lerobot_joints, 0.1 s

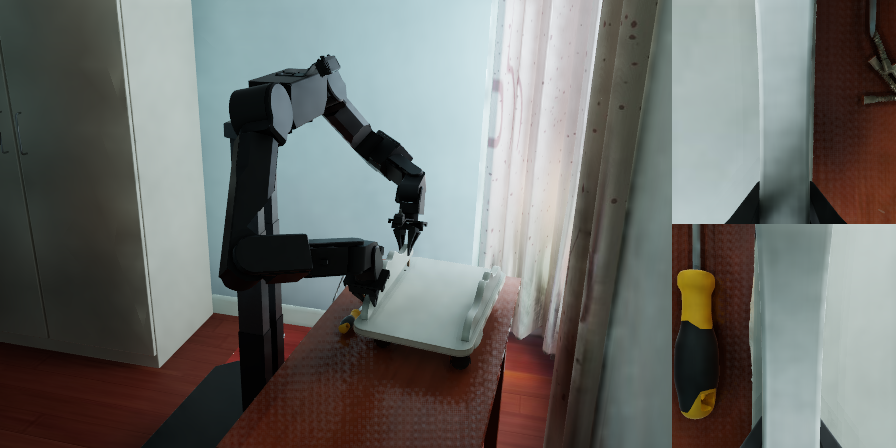R joints -12 40 46 -103 -29 42 58, 370 -138 104, 4 37 -93, 100 -7 1, 19. L joints 24 -45 -54 103 33 -46 -55, 392 151 130, 2 -36 -93, -100 7 -5, 18. Torso joints 40. Base. Camera 759 -1605 863, -29 89 -34, 95 31 0
{"right_j1.pos": -12.5, "right_j2.pos": 40.4, "right_j3.pos": 46.1, "right_j4.pos": -103.4, "right_j5.pos": -29.3, "right_j6.pos": 41.6, "right_j7.pos": 57.9, "right_grip.pos": 19, "left_j1.pos": 23.6, "left_j2.pos": -44.6, "left_j3.pos": -54.3, "left_j4.pos": 103.0, "left_j5.pos": 32.8, "left_j6.pos": -46.4, "left_j7.pos": -54.7, "left_grip.pos": 18, "t1.pos": 39.7, "forward.pos": 0.0, "left.pos": 0.0, "turn_left.pos": 0.0}

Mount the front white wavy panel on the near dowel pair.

{"right_j1.pos": -11.7, "right_j2.pos": 39.7, "right_j3.pos": 46.9, "right_j4.pos": -102.9, "right_j5.pos": -28.6, "right_j6.pos": 41.8, "right_j7.pos": 57.5, "right_grip.pos": 0, "left_j1.pos": 22.1, "left_j2.pos": -43.9, "left_j3.pos": -55.3, "left_j4.pos": 100.2, "left_j5.pos": 30.9, "left_j6.pos": -46.5, "left_j7.pos": -53.6, "left_grip.pos": 0, "t1.pos": 39.5, "forward.pos": 0.0, "left.pos": 0.0, "turn_left.pos": 0.0}
